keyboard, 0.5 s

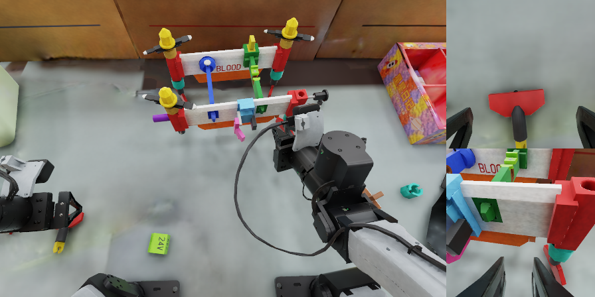R 131 433 255, -27 38 89, 96 1 29, 27. L -366 487 85, 0 98 21, 100 -1 8, 97. Camera 553, 0 90 43, 100 0 0

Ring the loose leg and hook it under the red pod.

L> a2 f9 s11 q3
